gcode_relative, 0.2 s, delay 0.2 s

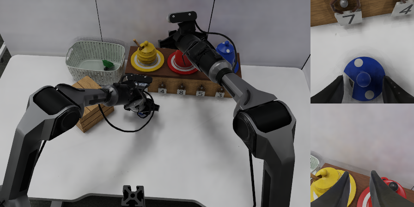R 555 -54 266, 85 32 -41, 36 -93 0, 22. L 433 47 32, 46 -7 -88, -18 -98 -2, 42. Camera -205 -59 891, 61 5 -79, 9 -100 0

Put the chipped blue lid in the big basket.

T1 G91 G1 X0.0 Y0.0 Z0.0 A0.0 B0.0 C0.0 S21.0
T2 G91 G1 X0.6 Y0.5 Z-0.7 A0.2 B0.2 C0.0 S40.2
